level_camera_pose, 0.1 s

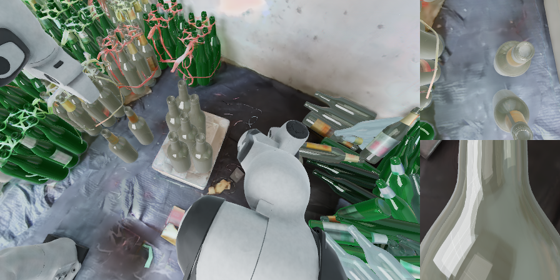R 262 793 268, 0 100 0, 8 0 100, 66. L -383 461 355, -1 100 0, 87 0 -49, 51. Camera 866, 0 91 41, 100 0 0
R565698317500600500508500600066 L404615339499600500587500451051

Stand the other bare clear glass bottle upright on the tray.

R566683317500600500509500600026 L404615339499600500587500451052
